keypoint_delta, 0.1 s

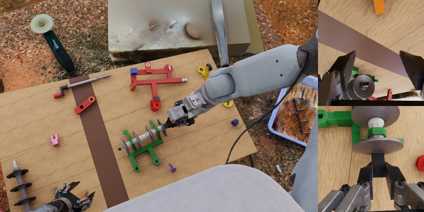R 35 1040 279, -51 85 -17, -46 -10 88, 17. L -244 1024 55, 26 86 43, -86 1 52, 61. Camera 1213, 0 95 32, 100 0 0

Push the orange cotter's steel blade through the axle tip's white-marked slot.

R500500500492498515508502485 L488505460488499496487500516
